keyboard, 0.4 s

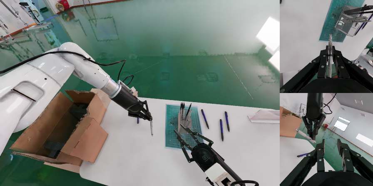R 110 453 176, -59 -17 79, 75 -48 45, 32. L -12 504 262, 54 84 -10, 83 -51 20, 10. Camera 707, -9 75 65, 99 12 0

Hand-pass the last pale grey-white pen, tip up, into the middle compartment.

R> a19 r11 s14 i6 e1 l1 L> d28 r29 s7 k5 q3 l4 x10
